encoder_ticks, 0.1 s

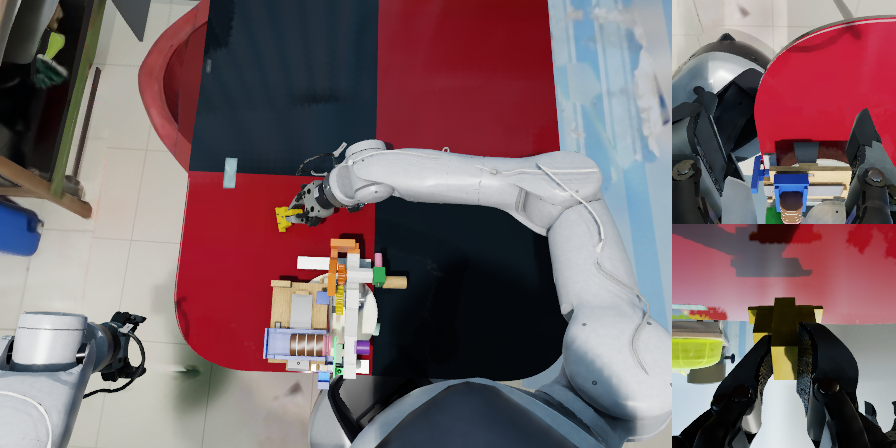R joints -25 -46 9 -81 150 21 -30, 499 -107 62, 31 58 -75, -88 47 0, 15. L joints -41 -64 68 -84 -107 44 -23, 462 280 171, 0 0 -100, 74 -67 0, 79. Camera 253 -33 994, 17 -14 -97, -64 -77 0
1766,1528,2148,1126,3752,2286,1711,15,1585,1322,2819,1089,835,2545,1791,79

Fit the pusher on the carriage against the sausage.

1804,1539,2147,1088,3723,2348,1699,0,1585,1322,2819,1089,835,2545,1791,79
